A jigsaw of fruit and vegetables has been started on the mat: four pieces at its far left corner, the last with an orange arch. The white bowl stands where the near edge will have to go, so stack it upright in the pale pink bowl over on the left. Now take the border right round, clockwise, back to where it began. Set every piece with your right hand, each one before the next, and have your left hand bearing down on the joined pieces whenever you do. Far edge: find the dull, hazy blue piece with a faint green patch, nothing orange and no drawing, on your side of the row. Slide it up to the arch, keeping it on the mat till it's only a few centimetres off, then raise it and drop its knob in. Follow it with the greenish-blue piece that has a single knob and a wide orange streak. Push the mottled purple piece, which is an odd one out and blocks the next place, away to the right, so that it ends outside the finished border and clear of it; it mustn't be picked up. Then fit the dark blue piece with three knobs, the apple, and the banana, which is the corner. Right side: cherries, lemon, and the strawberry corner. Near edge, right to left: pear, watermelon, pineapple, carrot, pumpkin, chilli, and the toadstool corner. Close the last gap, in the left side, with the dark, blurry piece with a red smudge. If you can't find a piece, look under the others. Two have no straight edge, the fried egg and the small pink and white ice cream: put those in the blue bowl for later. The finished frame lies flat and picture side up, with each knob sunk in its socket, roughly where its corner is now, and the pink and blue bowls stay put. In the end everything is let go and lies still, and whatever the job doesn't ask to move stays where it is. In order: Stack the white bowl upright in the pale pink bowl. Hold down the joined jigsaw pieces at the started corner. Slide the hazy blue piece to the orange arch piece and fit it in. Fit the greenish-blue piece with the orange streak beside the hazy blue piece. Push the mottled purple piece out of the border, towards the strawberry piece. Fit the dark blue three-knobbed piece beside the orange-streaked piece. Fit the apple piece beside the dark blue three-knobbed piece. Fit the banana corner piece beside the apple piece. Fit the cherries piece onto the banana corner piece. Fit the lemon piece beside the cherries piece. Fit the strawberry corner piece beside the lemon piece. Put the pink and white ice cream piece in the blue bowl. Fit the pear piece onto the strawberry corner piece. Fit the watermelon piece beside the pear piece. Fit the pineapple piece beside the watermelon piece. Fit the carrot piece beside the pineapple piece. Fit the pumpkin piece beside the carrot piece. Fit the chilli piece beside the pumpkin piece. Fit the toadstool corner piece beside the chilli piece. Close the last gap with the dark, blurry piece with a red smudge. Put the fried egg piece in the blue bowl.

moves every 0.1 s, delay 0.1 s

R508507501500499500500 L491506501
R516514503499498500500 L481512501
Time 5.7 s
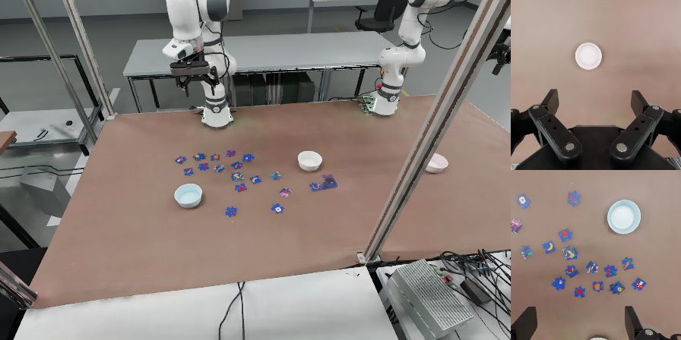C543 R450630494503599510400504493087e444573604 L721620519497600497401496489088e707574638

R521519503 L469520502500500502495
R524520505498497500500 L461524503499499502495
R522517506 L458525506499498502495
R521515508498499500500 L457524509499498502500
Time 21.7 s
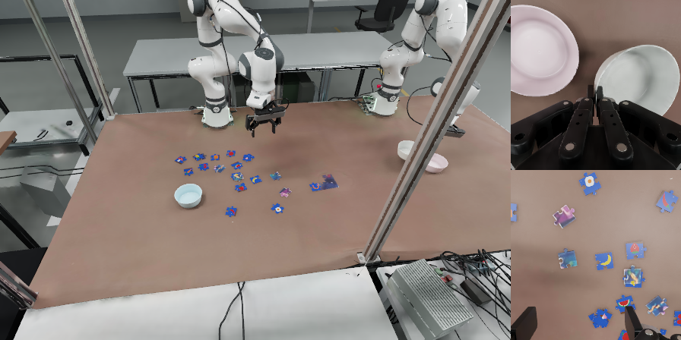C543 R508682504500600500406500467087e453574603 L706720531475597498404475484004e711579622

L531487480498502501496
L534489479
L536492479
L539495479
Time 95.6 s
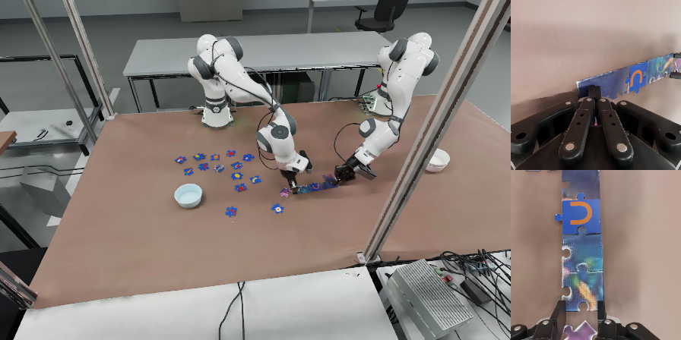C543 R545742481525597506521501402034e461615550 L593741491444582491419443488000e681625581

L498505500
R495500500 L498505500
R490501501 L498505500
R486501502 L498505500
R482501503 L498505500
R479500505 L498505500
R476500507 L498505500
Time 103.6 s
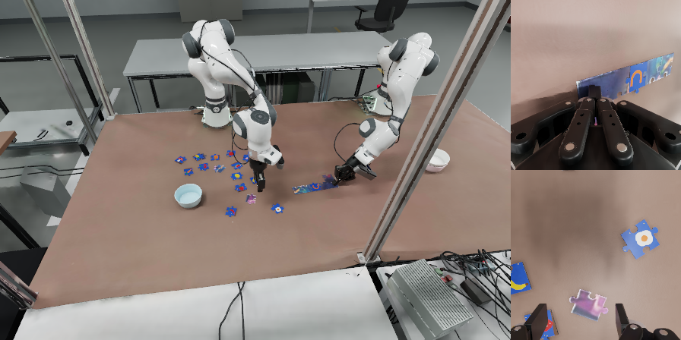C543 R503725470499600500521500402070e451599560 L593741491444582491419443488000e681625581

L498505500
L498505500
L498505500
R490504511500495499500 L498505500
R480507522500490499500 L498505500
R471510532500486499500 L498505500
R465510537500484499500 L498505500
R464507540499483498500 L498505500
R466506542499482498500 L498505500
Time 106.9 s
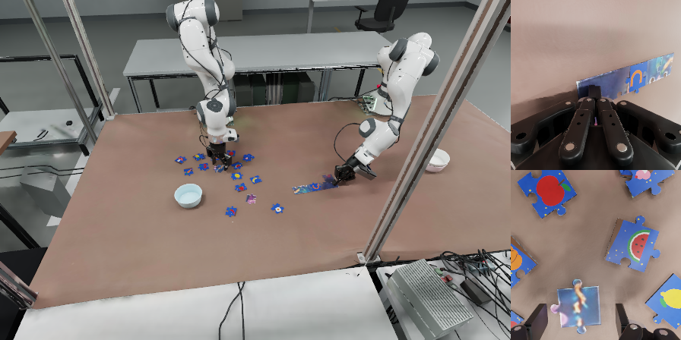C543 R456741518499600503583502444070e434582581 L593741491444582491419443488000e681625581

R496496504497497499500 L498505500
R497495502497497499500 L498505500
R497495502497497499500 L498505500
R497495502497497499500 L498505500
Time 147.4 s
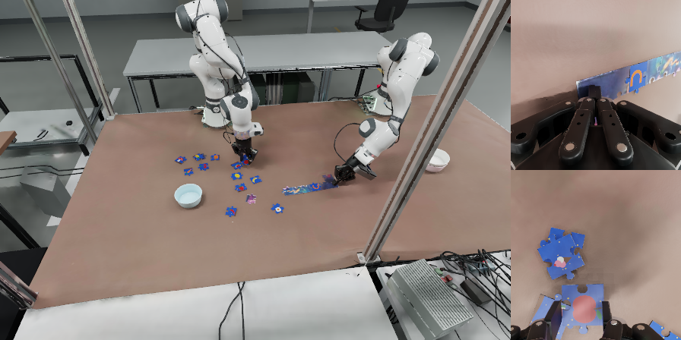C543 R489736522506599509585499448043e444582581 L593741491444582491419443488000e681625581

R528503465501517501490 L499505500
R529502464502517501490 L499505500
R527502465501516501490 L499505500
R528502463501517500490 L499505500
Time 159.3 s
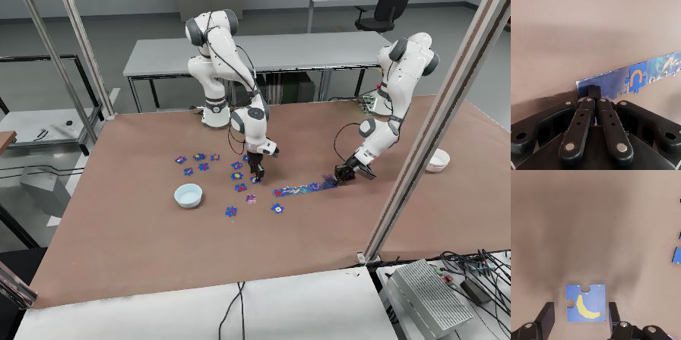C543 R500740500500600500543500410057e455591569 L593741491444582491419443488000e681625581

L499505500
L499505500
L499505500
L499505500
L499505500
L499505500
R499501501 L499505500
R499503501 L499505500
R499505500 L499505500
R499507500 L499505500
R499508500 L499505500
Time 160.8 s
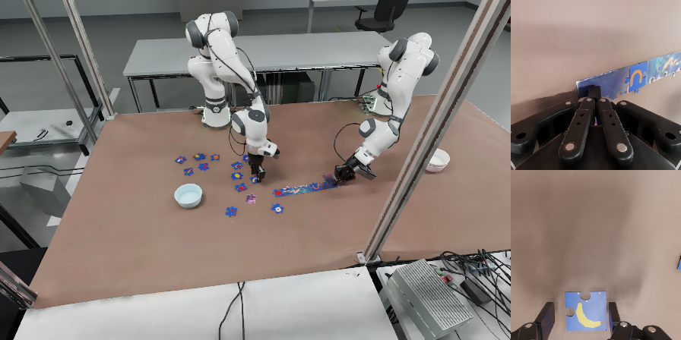C543 R501742501501600501544501410057e455592567 L593741491444582491419443488000e681625581

R497505496 L499505500
R497504496 L499505500
R497503496 L499505500
R497503496 L499505500
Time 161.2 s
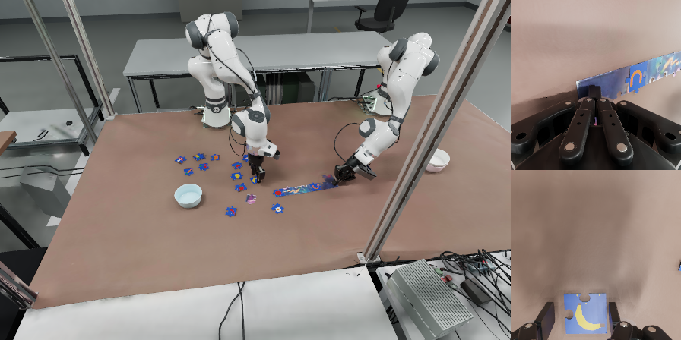C543 R501743501501600502543501410057e455593566 L593741491444582491419443488000e681625581

R497502496 L499505500
R497502497 L499505500
R498502498 L499505500
R499501498 L499505500
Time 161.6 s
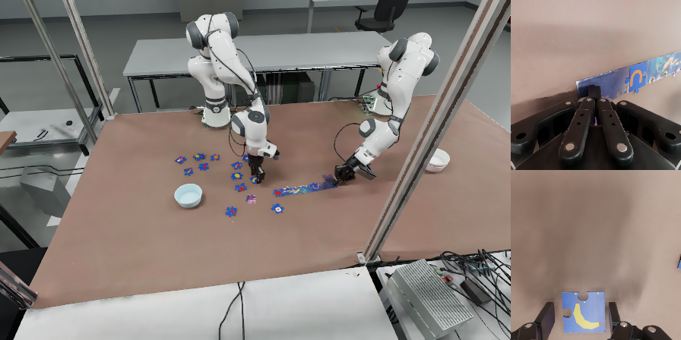C543 R501743500501600501543500410057e456593566 L593741491444582491419443488000e681625581

L499505500
L499505500
L499505500
L499505500
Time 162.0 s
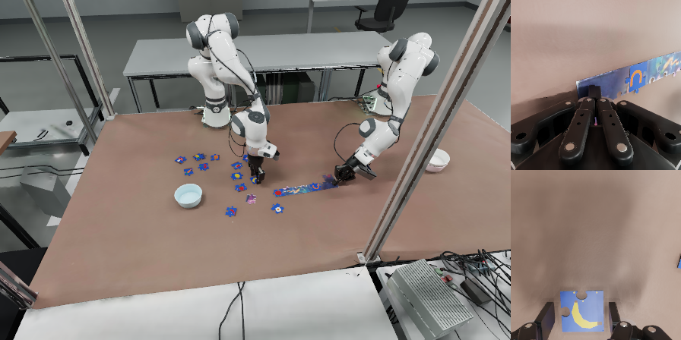C543 R501744499501600500544500410057e456593566 L593741491444582491419443488000e681625581

L499505500
R500500501500500500495 L499505500
R500500501500500500495 L499505500
R500500501500500500490 L499505500
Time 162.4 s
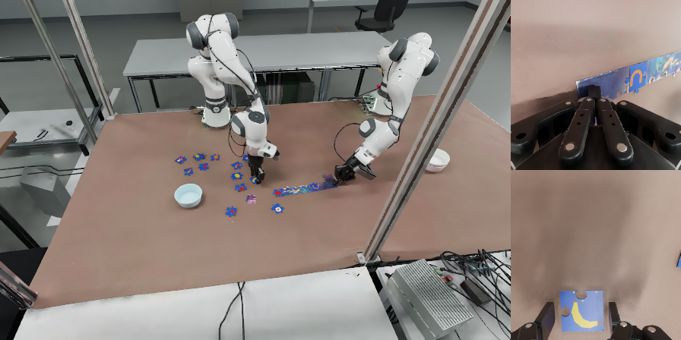C543 R501744499500600500544500410055e456593566 L593741491444582491419443488000e681625581

R500500501500500500495 L499505500
R500500501500500500490 L499505500
R500500501500500500494 L499505500
R500500501500500500460 L499505500
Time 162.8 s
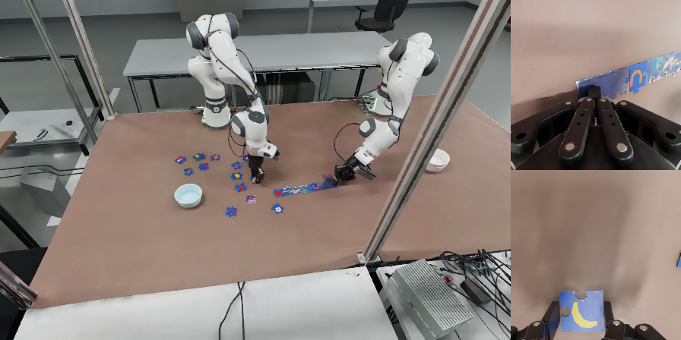C543 R501743499500600500544500410045e456593566 L593741491444582491419443488000e681625581

R500498502500500500460 L499505500
R500498502500500500460 L499505500
R500498502500500500460 L499505500
R500498502 L499505500
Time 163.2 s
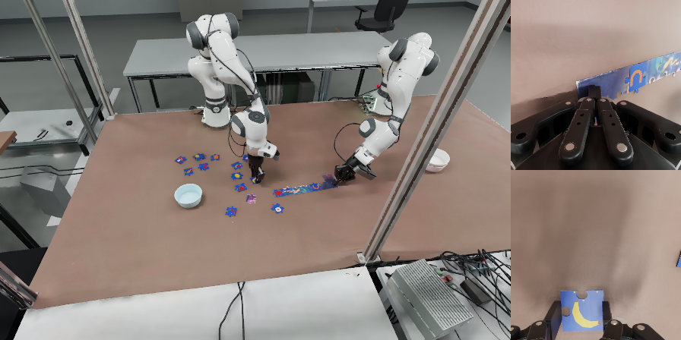C543 R501743499500600500544500410044e456593566 L593741491444582491419443488000e681625581

R500498502 L499505500
R500498502 L499505500
R500498502 L499505500
R500498502 L499505500
R500498502 L499505500
R500498502 L499505500
R500498502 L499505500
R499498502 L499505500
R499498502 L499505500
R498498502 L499505500
R498498502 L499505500
R498498502 L499505500
R498498501 L499505500
L499505500
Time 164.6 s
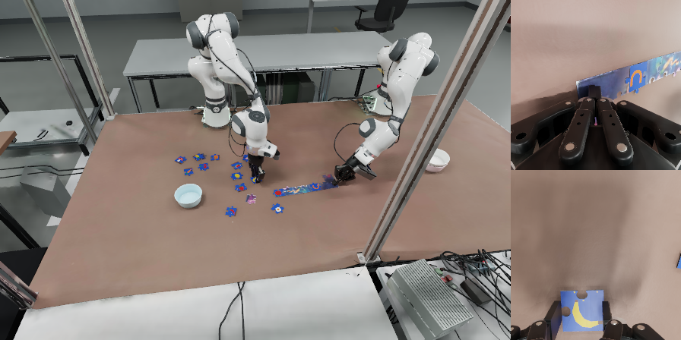C543 R501743500500600500544500410044e456593566 L593741491444582491419443488000e681625581

L499505500
L499505500
L499505500
L499505500
R503492495501502500490 L499505500
R507484489501503500490 L499505500
R515482478501507500490 L499505500
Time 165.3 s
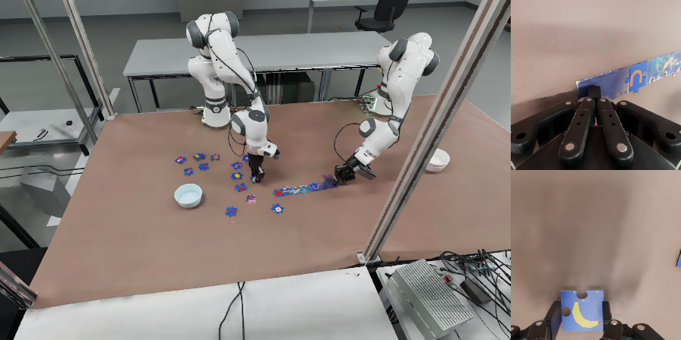C543 R501742500500600500543500410044e456592567 L593741491444582491419443488000e681625581

R522482467501509500490 L499505500
R525487465501510500490 L499505500
R528497463502510500490 L499505500
R530506465502510499490 L499505500
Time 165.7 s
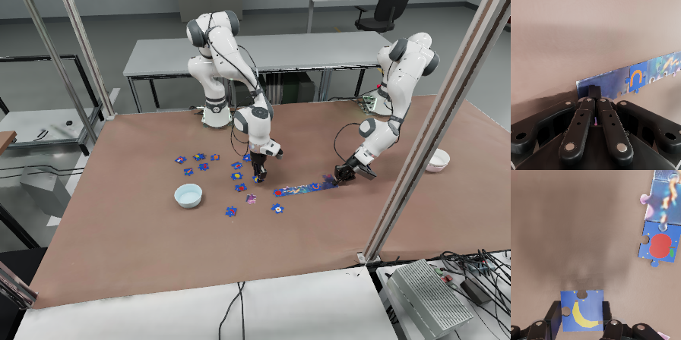C543 R503736493500600498537498407044e456591568 L593741491444582491419443488000e681625581

R529514466503509499490 L499505500
R522517473503506499490 L499505500
R518518476503505500490 L499505500
R516518478502505500490 L499505500
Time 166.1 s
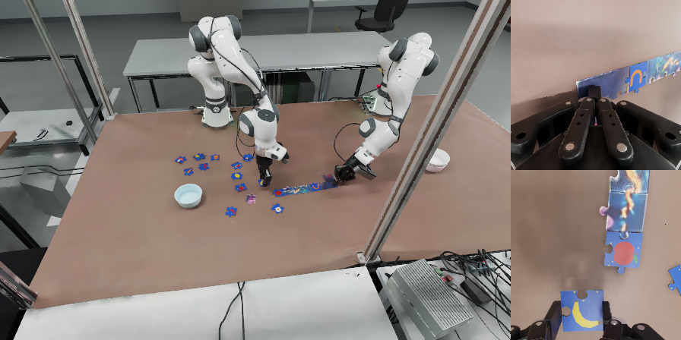C543 R510735485500600498528498404044e459596564 L593741491444582491419443488000e681625581

R515516479502505500490 L499505500
R515515481502504501490 L499505500
R513514483502504501490 L499505500
R512513485502503501490 L499505500
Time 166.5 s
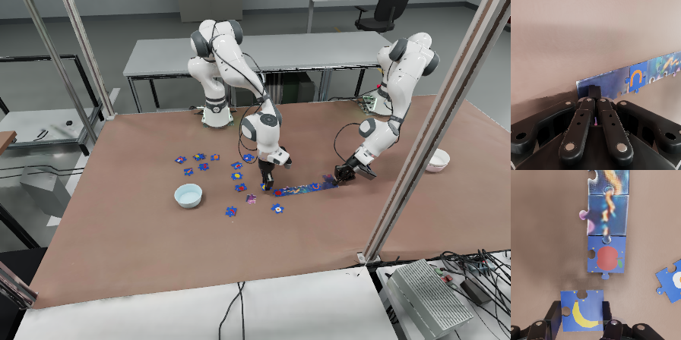C543 R513737481500600498524498403044e460599561 L593741491444582491419443488000e681625581

R511513485502503500490 L499505500
R511513486502503500490 L499505500
R510513486502503500490 L499505500
R509513489502502501490 L499505500
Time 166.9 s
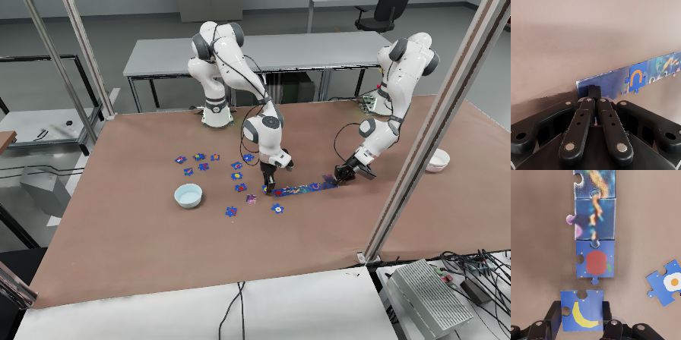C543 R515737478501600498522498402044e461601559 L593741491444582491419443488000e681625581

R508512491503502501490 L499505500
R507511493 L499505500
R506510494 L499505500
R506510494 L499505500
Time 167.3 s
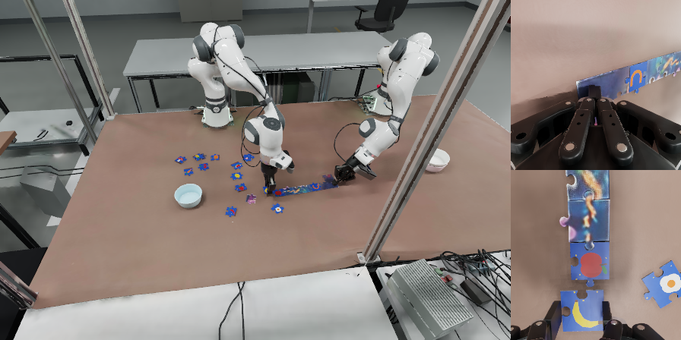C543 R515738477500600498521498402044e462603558 L593741491444582491419443488000e681625581

R506510495 L499505500
R506509494 L499505500
R505506494 L499505500
R502503495 L499505500
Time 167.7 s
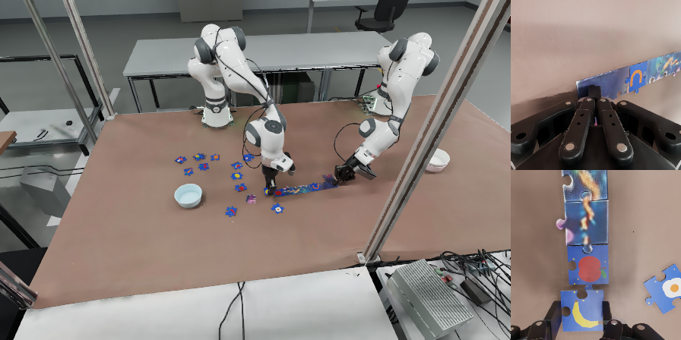C543 R516740477500600500520500402044e463604557 L593741491444582491419443488000e681625581

R500499497 L499505500
R498497499 L499505500
R498497501 L499505500
R499497502 L499505500
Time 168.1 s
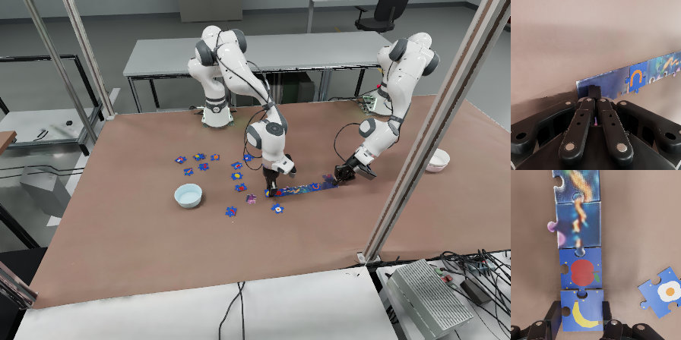C543 R517741476500600500519500402044e464606556 L593741491444582491419443488000e681625581

R498498502 L499505500
R498498502 L499505500
R498498502 L499505500
R498498502 L499505500
R498498502 L499505500
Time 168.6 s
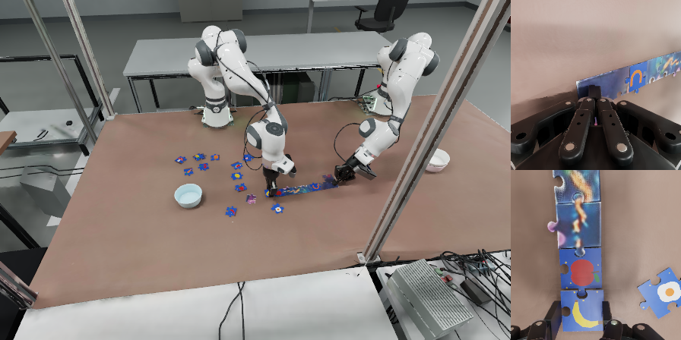C543 R517741476500600500520500402044e464606556 L593741491444582491419443488000e681625581

R498498502 L499505500
R498498502 L499505500
R498498502 L499505500
R498499502 L499505500
R498499503 L499505500
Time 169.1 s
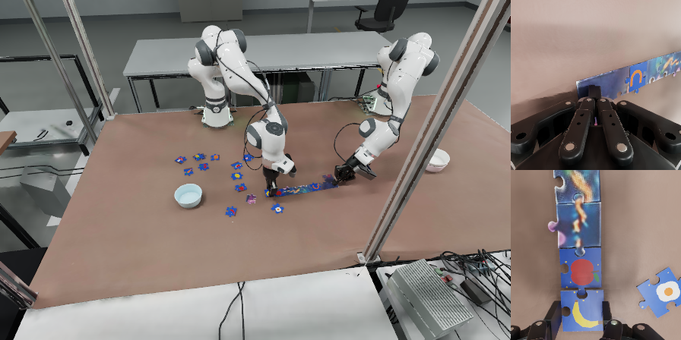C543 R517741475500600500520500402044e464606556 L593741491444582491419443488000e681625581

R499500503 L499505500
R500500502 L499505500
L499505500
L499505500
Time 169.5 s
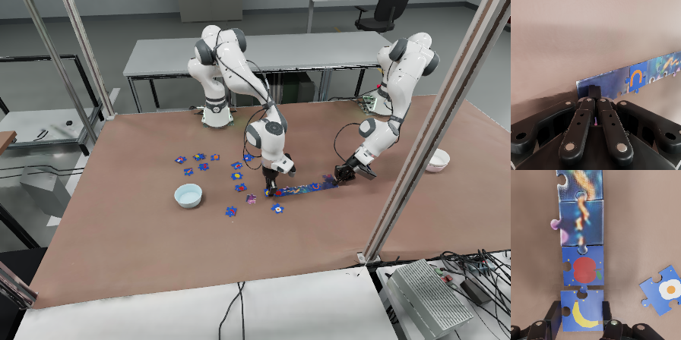C543 R516740476499600500520501402044e464606557 L593741491444582491419443488000e681625581

L499505500
L499505500
R501502500 L499505500
R501504500 L499505500
R501506500 L499505500
R501507499 L499505500
R502506498 L499505500
R502506497 L499505500
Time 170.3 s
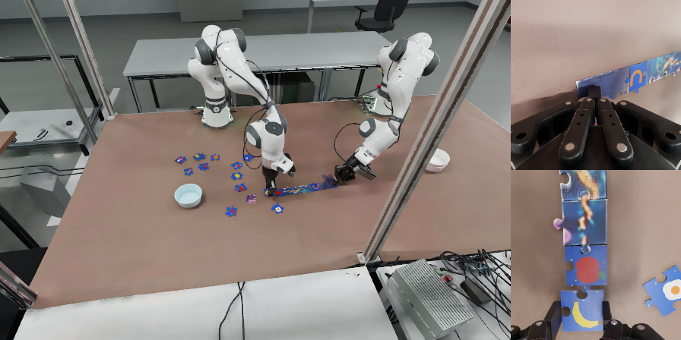C543 R516741477499600501520501402044e464606557 L593741491444582491419443488000e681625581

R502505496 L499505500
R502505496 L499505500
R502505496 L499505500
R502505496 L499505500
R502505496 L499505500
R502505496 L499505500
R501505497 L499505500
R501503497 L499505500
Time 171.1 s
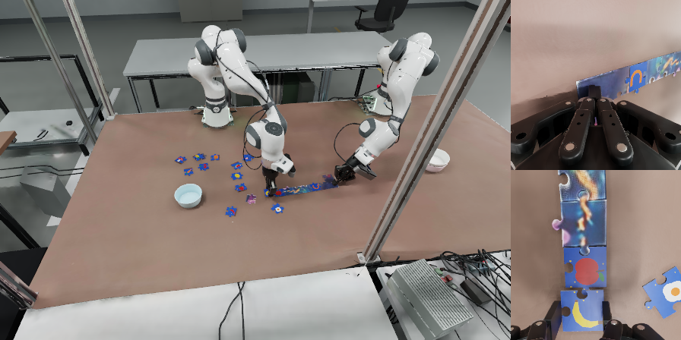C543 R516742477500600501520501402044e464606557 L593741491444582491419443488000e681625581

R501501497 L499505500
R501500497 L499505500
R501499497 L499505500
R500499497 L499505500
R500499497 L499505500
L499505500
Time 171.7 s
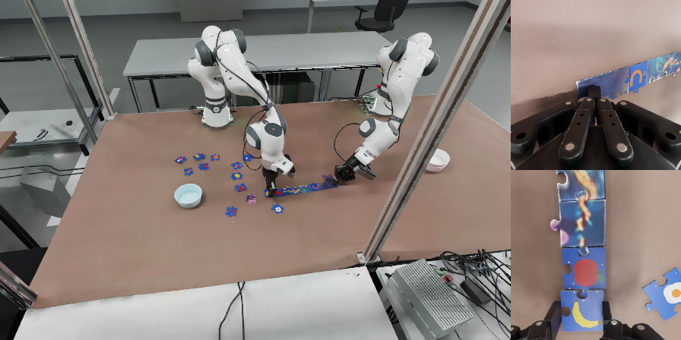C543 R517742476500600500520500402044e464606556 L593741491444582491419443488000e681625581

L499505500
L499505500
L499505500
L499505500
L499505500
L499505500
L499505500
L499505500
L499505500
L499505500
L499505500
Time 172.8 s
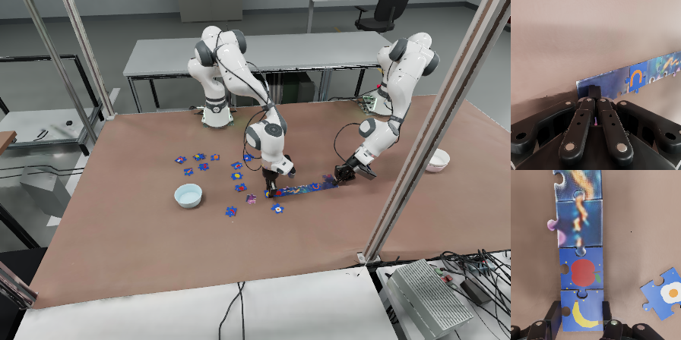C543 R517742476500600500520500402044e464607556 L593741491444582491419443488000e681625581

L499505500
L499505500
L499505500
L499505500
L499505500
L499505500
R500500501499500500514 L499505500
R500500501499500500509 L499505500
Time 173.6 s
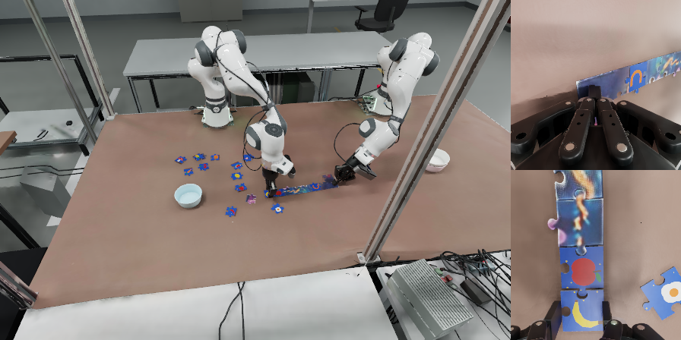C543 R516742476500600500520500402044e464607556 L593741491444582491419443488000e681625581

R501500501500500500509 L499505500
L499505500
L499505500
L499505500
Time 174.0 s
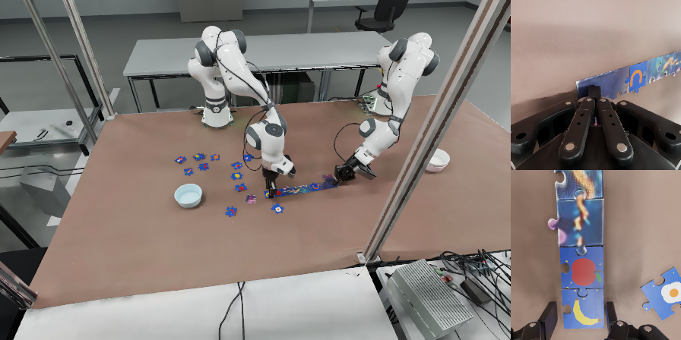C543 R517742476500600500520500402052e464607556 L593741491444582491419443488000e681625581

L499505500
L499505500
L499505500
L499505500
R493489504500504500500 L499505500
R486478508500507500500 L499505500
R486479508500521500500 L499505500
R488482511500534499500 L499505500
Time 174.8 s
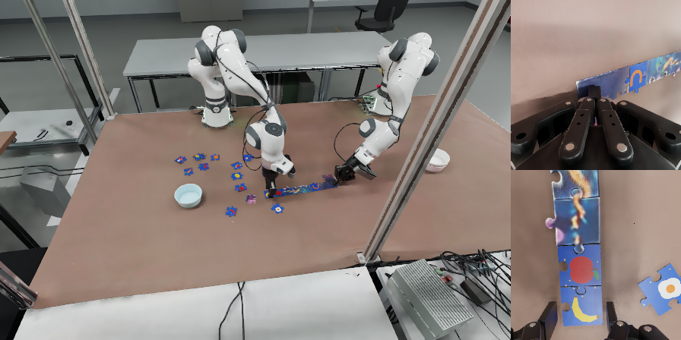C543 R516742475500600500519500402052e464606556 L593741491444582491419443488000e681625581

R492487512501550499500 L499505500
R495492512501560499500 L499505500
R498495510500566499500 L499505500
R499496509500568499500 L499505500
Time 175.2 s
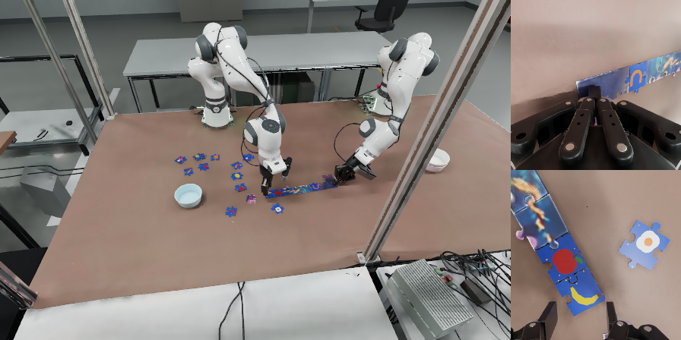C543 R513738476499600499474499403052e465603559 L593741491444582491419443488000e681625581

R499496508500569498500 L499505500
R499495507500570498500 L499505500
R498495506499564498500e516492515 L499505500
R498495506499558498500e515492515 L499505500
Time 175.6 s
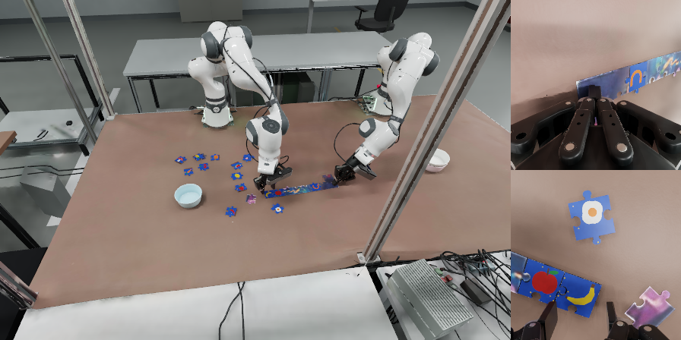C543 R514738476499600500412499452052e470602562 L593741491444582491419443488000e681625581

R485495513499544498500 L499505500
R472495521499534498500 L499505500
R468494523499524498500 L499505500
R462493527500521498500 L499505500
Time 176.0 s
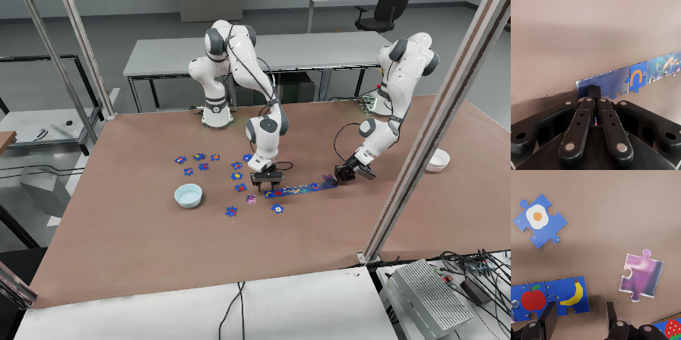C543 R510738478498600500400498495052e473601565 L593741491444582491419443488000e681625581

R460492530500521498500 L499505500
R466493528499518498500 L499505500
R465494530499519498500 L499505500
R463494531499520497500 L499505500
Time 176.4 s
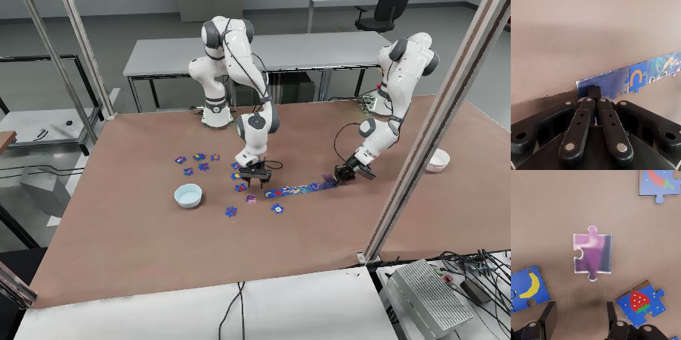C543 R499738483498600500401498514052e470596569 L593741491444582491419443488000e681625581

R468494529499518497500 L499505500
R465494529499519498506 L499505500
R463494530499520498506 L499505500
R467494527499518498505 L499505500
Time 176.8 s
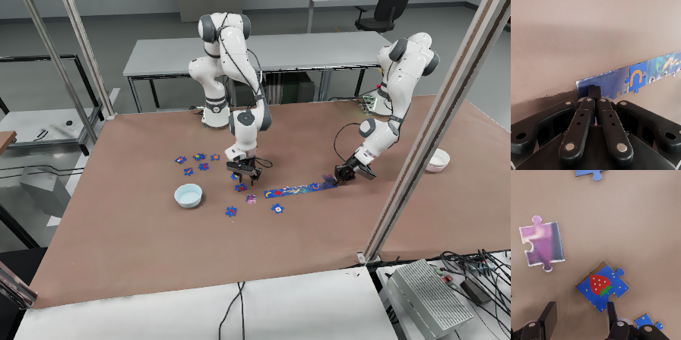C543 R489738489498600501405498531055e467592572 L593741491444582491419443488000e681625581

R465494528499519497500 L499505500
R464493530499521497500 L499505500
R468493527499518497500 L499505500
R465493528498519498500 L499505500
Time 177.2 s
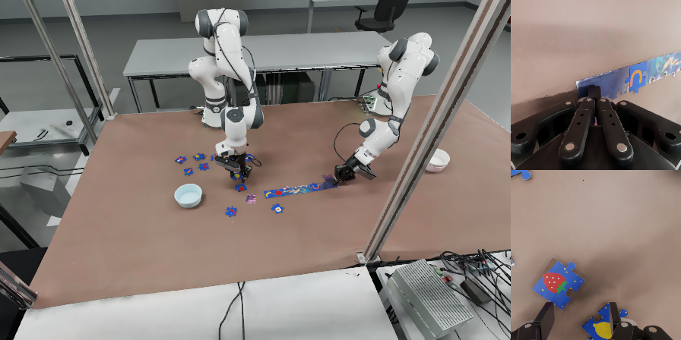C543 R479738495498600501411498546058e465589575 L593741491444582491419443488000e681625581

R463493529498520498500 L499505500
R467493526498518498500 L499505500
R465493528498519497500 L499505500
R464493528498521497500 L499505500
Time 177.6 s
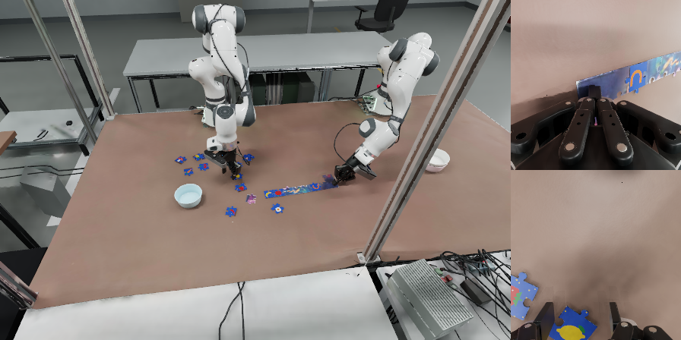C543 R467738502497600501422497563058e461585578 L593741491444582491419443488000e681625581

R468493526498519497500 L499505500
R465493527498519498505 L499505500
R464492528498520498505 L499505500
R469493525498518498500 L499505500
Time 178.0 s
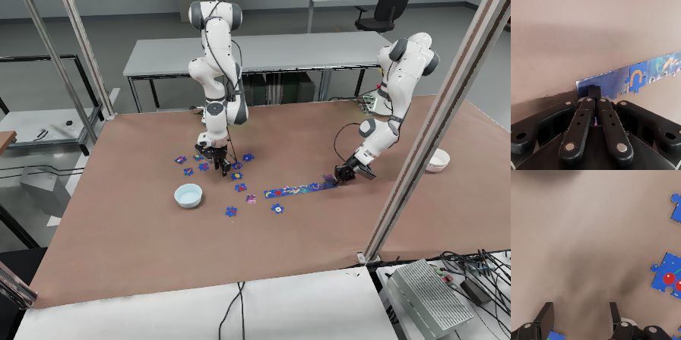C543 R457738508497600501435497576061e458583581 L593741491444582491419443488000e681625581

R467493526498519497500 L499505500
R468493525498519497500 L499505500
R470493524498518497500 L499505500
R474495522498516498500 L499505500
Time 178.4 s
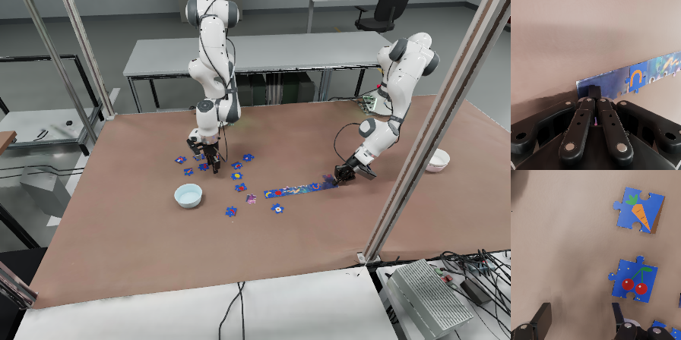C543 R446738513498600502449497586063e454581583 L593741491444582491419443488000e681625581

R479496519497514498500 L499505500
R484497516497512498500 L499505500
R487498514497510498500 L499505500
R490497511498508498500 L499505500
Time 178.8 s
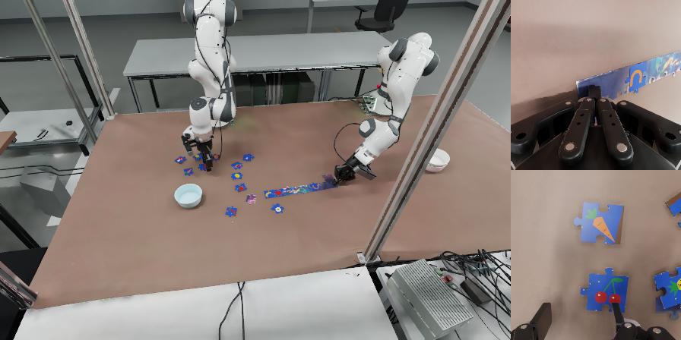C543 R439739518498600502460497591063e452580584 L593741491444582491419443488000e681625581

R492498510498506498500 L499505500
R492499508498506498500 L499505500
R492500508497506498500 L499505500
R492502508497505498500 L499505500
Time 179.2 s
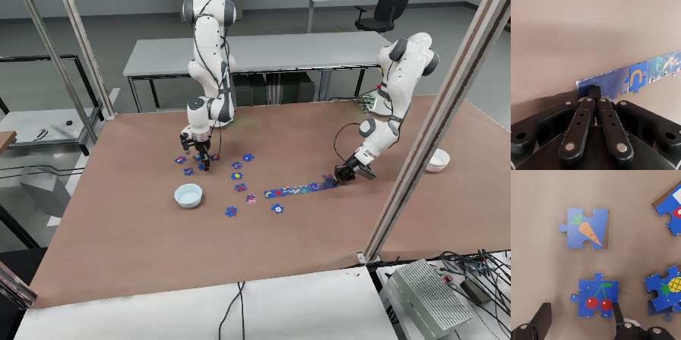C543 R437740519498600502465497593063e451580584 L593741491444582491419443488000e681625581

R493503508498504498500 L499505500
R495502507498502499500 L499505500
R496501505 L499505500
R497501504 L499505500
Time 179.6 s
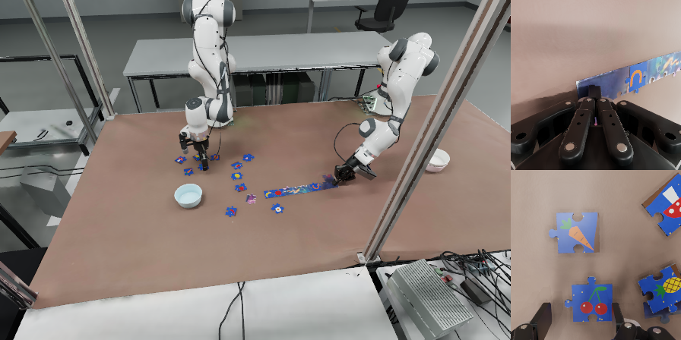C543 R436740520499600502469498595063e451580584 L593741491444582491419443488000e681625581

R498500504 L499505500
R498500504 L499505500
R498500504 L499505500
R498499503 L499505500
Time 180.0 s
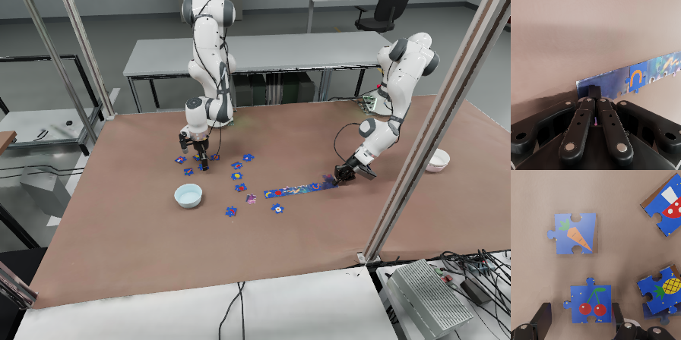C543 R435741521499600501469499595063e451580584 L593741491444582491419443488000e681625581

R499499502 L499505500
R501498500 L499505500
R502498500 L499505500
R502497500 L499505500
